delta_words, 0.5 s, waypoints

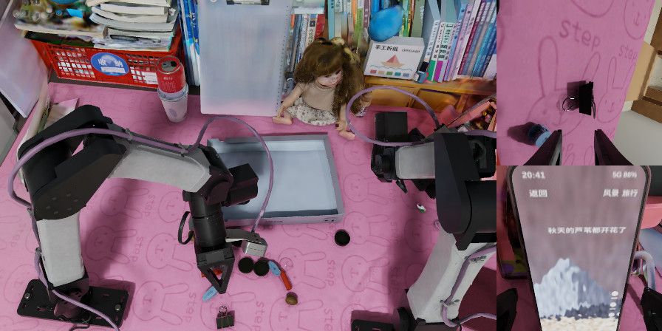R 419 746 541, 84 44 33, 37 0 -93, 88. L -52 780 285, 16 73 -66, 15 -68 -72, 22. Camera 834, 0 81 58, 100 0 0

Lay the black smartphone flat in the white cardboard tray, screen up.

R right 16 down 8 away 5 open 1 L left 2 up 3 near 6 tipnear 2 tipleft 1 close 1
